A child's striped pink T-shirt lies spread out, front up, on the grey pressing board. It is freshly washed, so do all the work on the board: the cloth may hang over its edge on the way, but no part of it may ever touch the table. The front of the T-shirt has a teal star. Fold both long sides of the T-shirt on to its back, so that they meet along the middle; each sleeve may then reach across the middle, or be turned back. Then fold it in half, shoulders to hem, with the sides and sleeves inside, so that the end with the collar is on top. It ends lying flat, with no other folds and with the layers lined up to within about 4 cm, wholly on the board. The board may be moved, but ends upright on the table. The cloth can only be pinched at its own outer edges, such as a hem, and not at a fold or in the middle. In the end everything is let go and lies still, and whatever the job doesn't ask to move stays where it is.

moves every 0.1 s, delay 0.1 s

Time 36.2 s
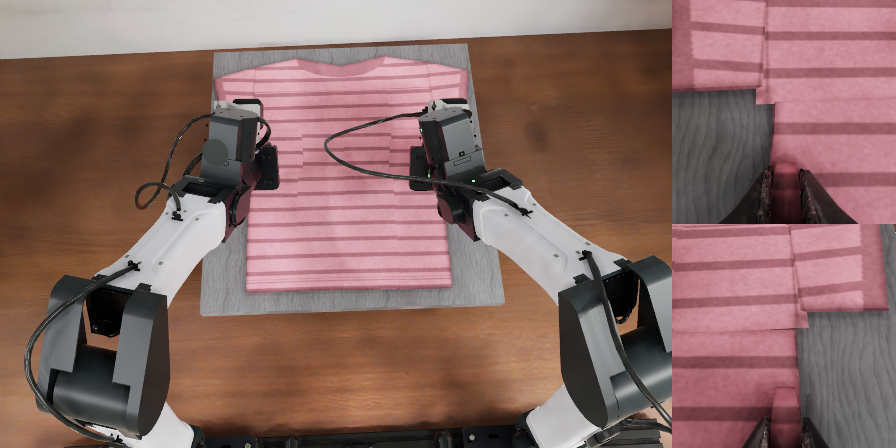C569 R538700355501573568600498501012 L466701358508573568600492497012

R508488470503509500490 L503489488502506488490
R509488472504510501490 L503489488502506488490
R509484479504509501490 L503489491503505490490
R509481485505508501490 L501489495503503492490
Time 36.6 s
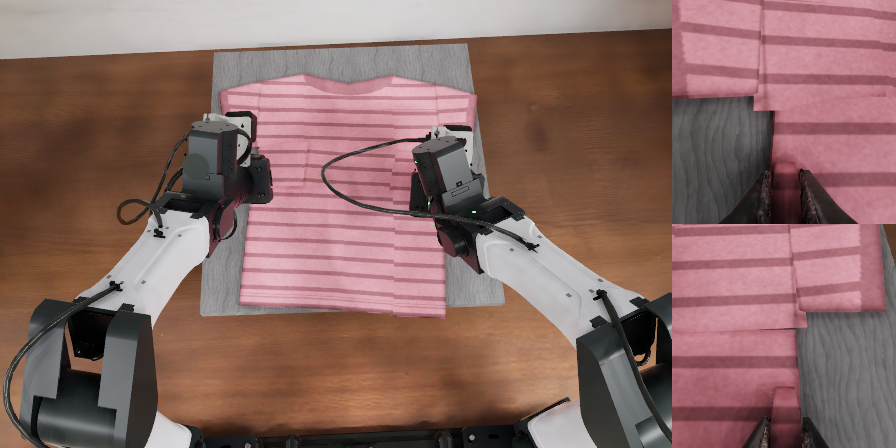C569 R539700344505574567600497495012 L468701353522572565597479490012

R506466494505506501490 L499489499503501495490
R504452500506505501490 L497489503503499498490
R501451507508503502490 L495489505504498500490
R494439516512503503490 L493489506504497501490
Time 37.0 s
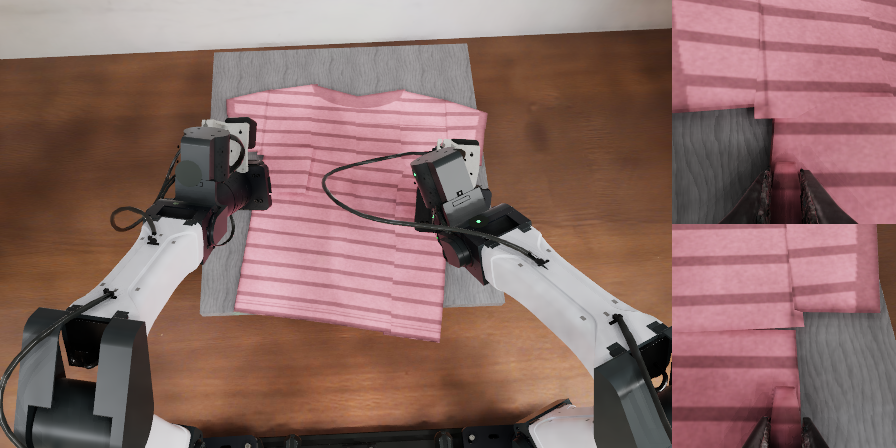C569 R541698338509579561600494493012 L470701351528572564596474487012

R491428517513503503490 L493489506504497501490
R489422519514503503490 L492489506504497501490
R482422519515503502490 L493489506504497501490
R477427518514503501490 L494490505504497501490
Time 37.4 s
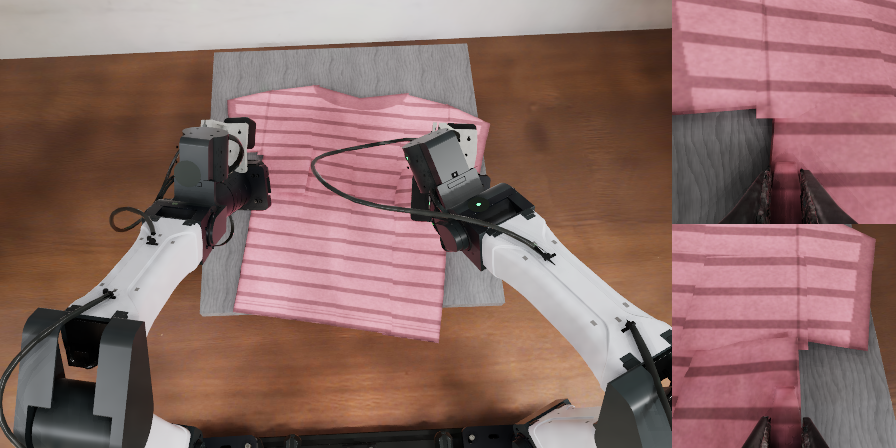C569 R537687339510579560599492494012 L469701351527572564596474488012

R476435518513504500490 L496490505503498501490
R472452518512505499490 L497490505503498501490
R467462518511505497490 L499490505503499500490
R468467517511505497490 L500491504
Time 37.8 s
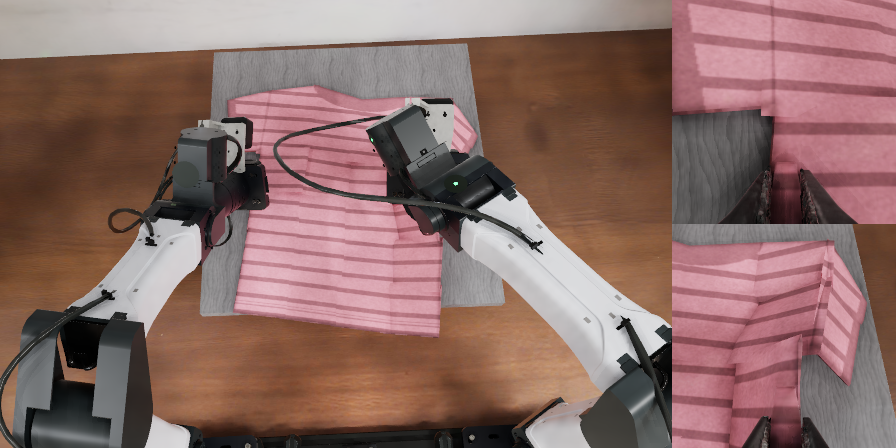C569 R528678340512578562599488496012 L468701351526572565596476489012

R469475518511505498490 L501492504
R470483517511506498490 L501494504
R472487516511505498490 L501495504
R475495515511505498490 L501495504
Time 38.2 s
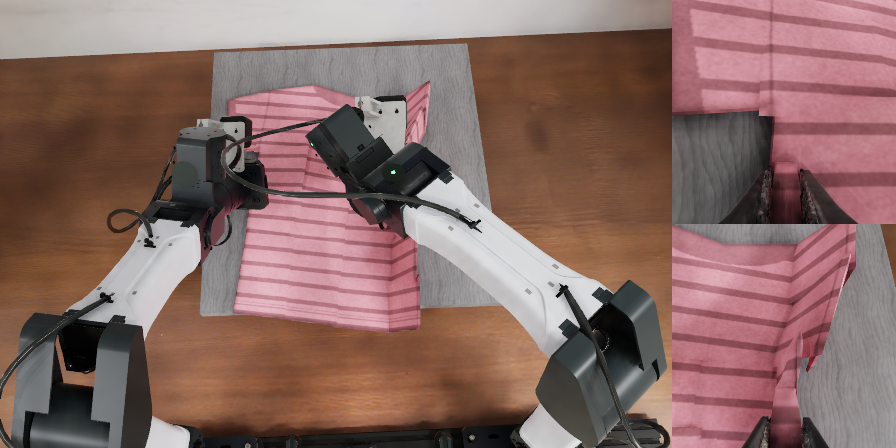C569 R515681342518576562598480497012 L468700352526571566596476489012

R478499515511505498490 L501496503
R483497515510505500490 L501496503
R487493515510504501524 L500496503
R489493512508504503524 L500496502
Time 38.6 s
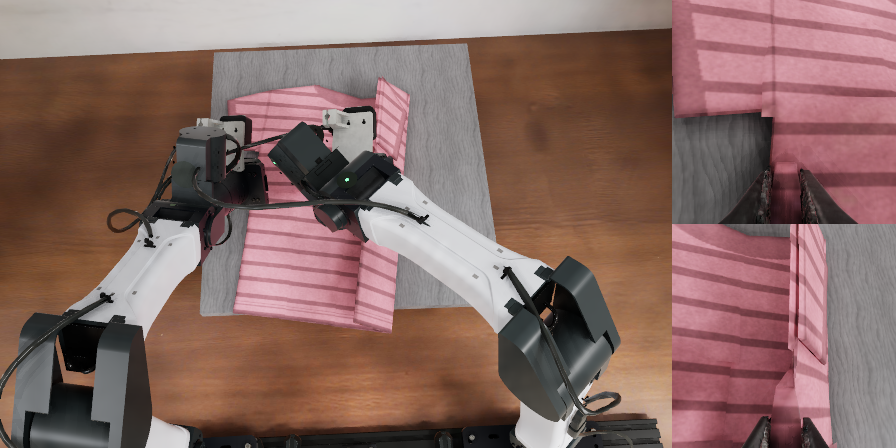C569 R510686343524573564596473495015 L468700352526570566596476489012

R492487511507503504516 L500498502
R494478512508503505500
R496460513509503505500 L500498500500500502490
R497447513509503505500 L500496500500500505490
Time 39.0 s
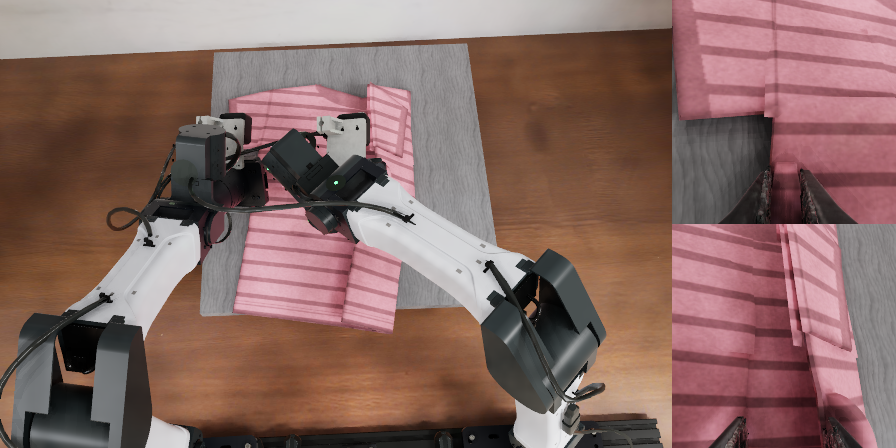C569 R509689343526574562596471495034 L468699353526570567596476488012

R508442516510503506500 L500490499501500511490
R519444518510503506500 L501485498501500517490
R519453514509502505500 L502487499502501515490
R528453516510501506500 L502486500503501515490
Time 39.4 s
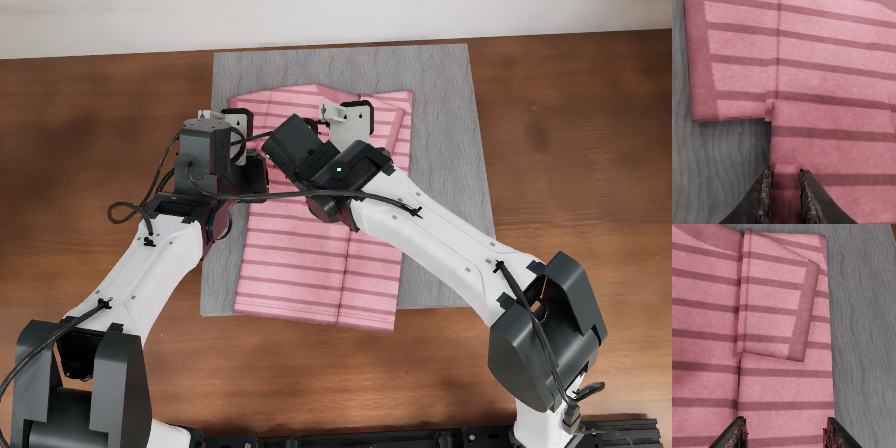C569 R512683345527574561595471493034 L468694353518571568598486489012

R535457515510500507500 L500488498501501516490
R545464513509500505500 L501485497501501517490
R534469510507500503500 L501487499502501513490
R532473509506499502500 L501484499502501512490
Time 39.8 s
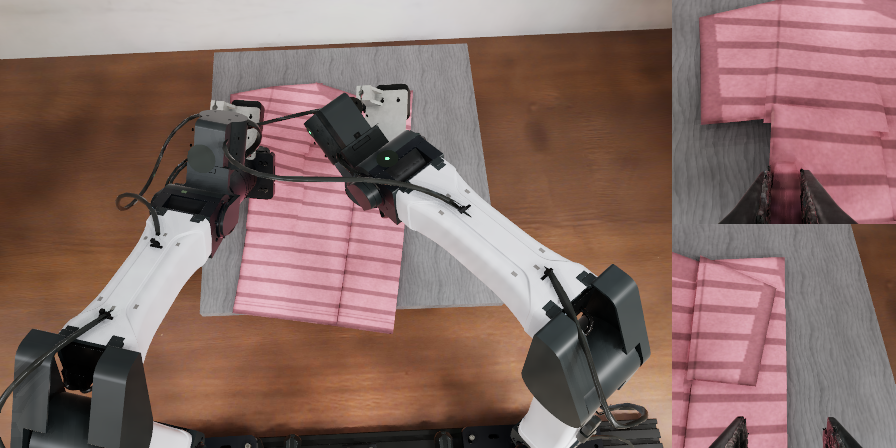C569 R524679348526573563596474491034 L468690353509571570599498489012

R534475510507499503500 L502483497500500511490
R543475511507499503500 L504478497500501512490
R535471510507499502500 L504482499501501509490
R533471511507497502500 L507478499502501510490
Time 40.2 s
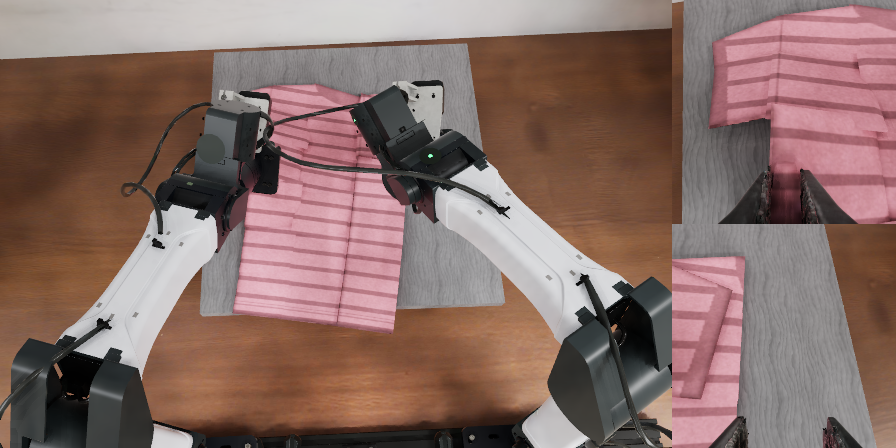C569 R535679349526574562596475490034 L469683353503571570599507489012

R534474513508495503500 L510477497501500511490
R531475511507495503500 L511479497501501510490
R521476514507491503500 L516479498502500512490
R509476519508486504500 L522481496501500515490
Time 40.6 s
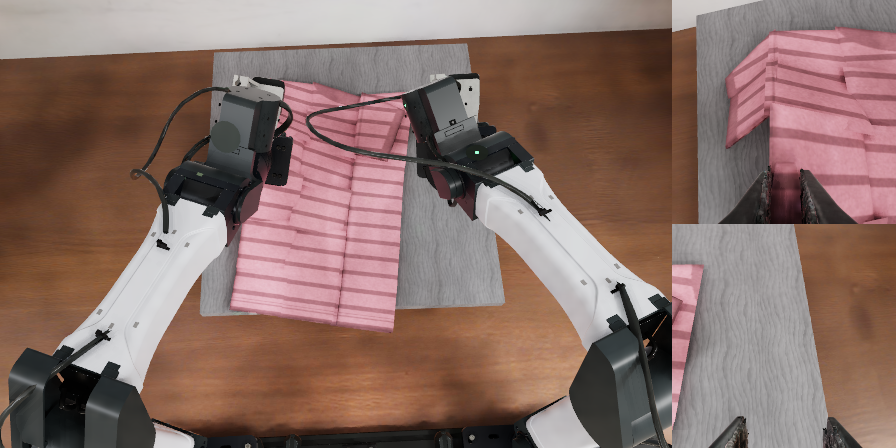C569 R544679352521574564597477494034 L472676352497571571598515488012

R501479521507481505500 L531485496501500517490
R497480521506479505500 L534495497500499518490
R491479522507477506500 L533512497499497519490
R489482523506476506500 L533519497500496519490
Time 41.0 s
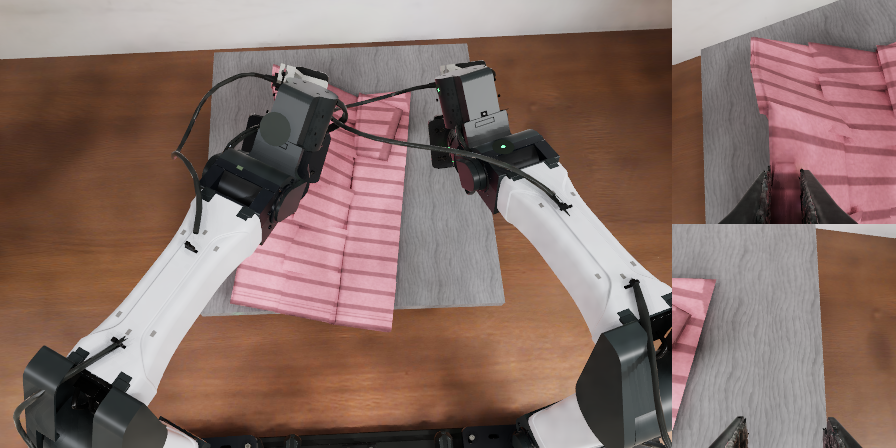C569 R544680358505574567598483511034 L485668351490567573594530486012

R489486524506476505500 L530527497500496519490
R488488526506476505500 L528531497501496519490
R486485528507475506500 L523537498500496518490
R486478530508475506500 L519541497500496518490
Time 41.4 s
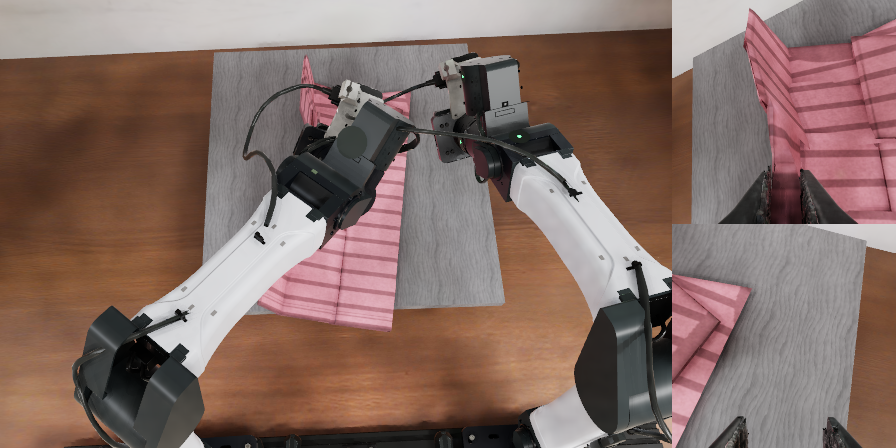C569 R543684363489575565595489529034 L495674350481564574589543487012

R486472532510475507500 L514537498501497515490
R486470533512475507500 L511532498501497513490
R486472532511475507500 L506522498501498510523
R487473531511476507500 L503518497500498508523
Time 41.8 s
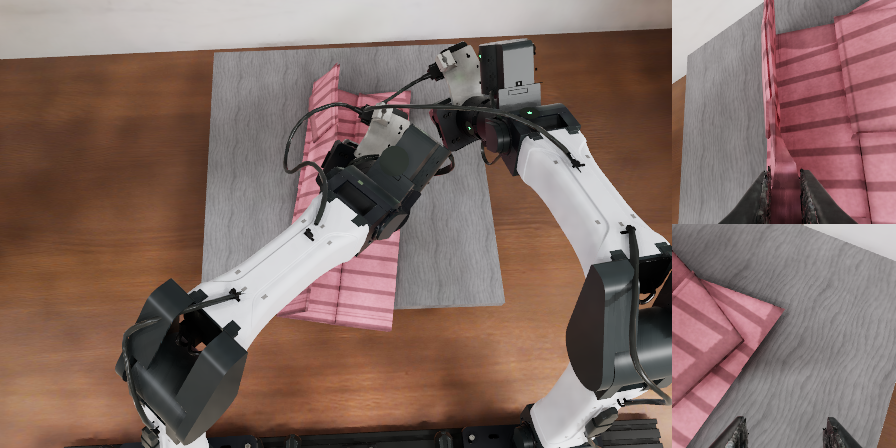C569 R539687371468574559585496552034 L500683349471560575584554489017

R487473530511476507500 L503506498500499506516
R488473529511476507500 L505498497499499505500
R488473530512475508500 L504487497498499503500
R489473530512475508500 L502479498498499501500
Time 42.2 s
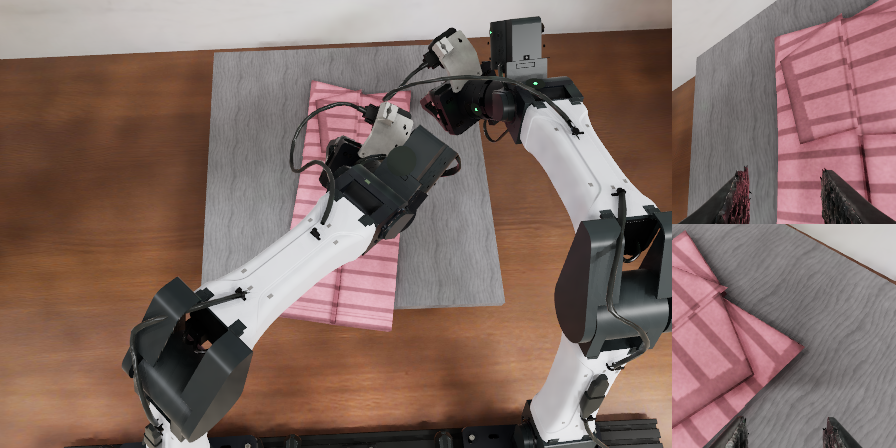C569 R536688378450571549572503569034 L500678349470559575583555490033

R490473529512476508500 L488484500498497495500
R490473528513477507500 L476491502498496490500
R493471523514482506500 L474497500497497490500
R493472521514484506500 L468500499497496488500
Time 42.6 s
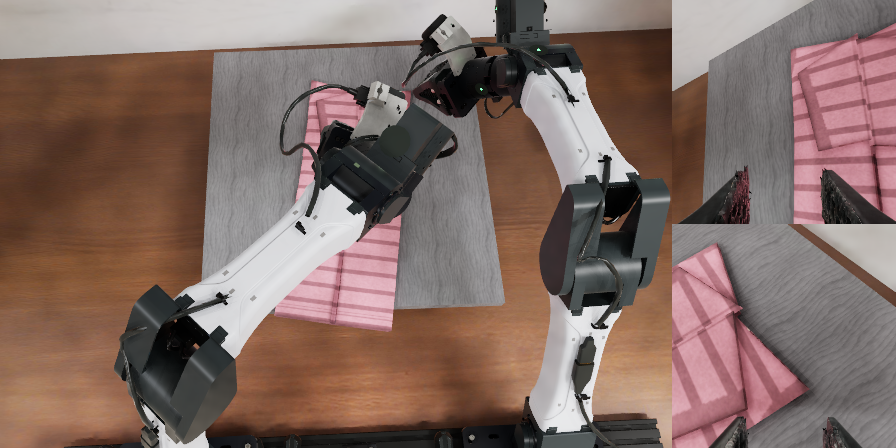C569 R534690383438568538558508581034 L497672351471560574587549494033

R493472520513485505500 L467507497496497487500
R493474522513486505500 L464513497495497487500
R488478519513489505500 L462514495494498487500
R482479516512491504500 L463514492494499487500
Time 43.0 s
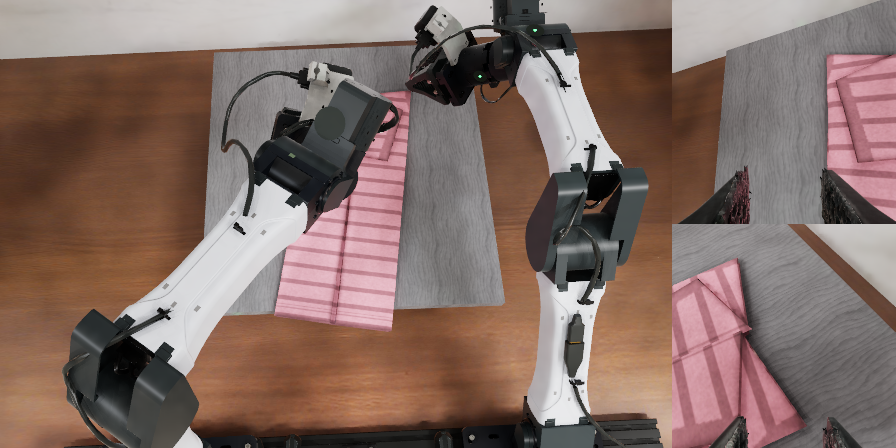C569 R530690388429564530545508589034 L482667353476564573594533501033

R479479512511493504500 L467515491494500487500
R472479510510495503500 L469516485494501489500
R465480507510496503500 L470518480494503491500
R463481507509498502500 L469519477494503493500
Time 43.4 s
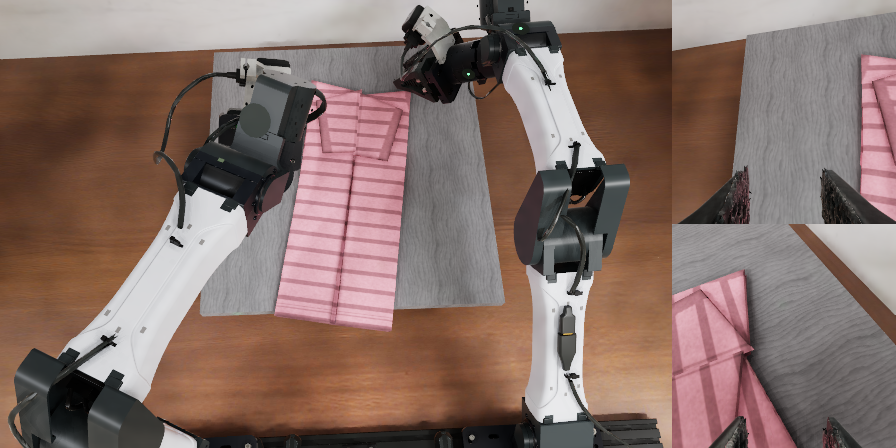C569 R523691389427562528540506592034 L468667351483567572598519506033

R466485506507500502500 L469519475495504494500
R470490506504502501500 L470520474495505495500
R472494506503503500500 L470521473494506495500
R482493507503503500500 L482520480494506497500
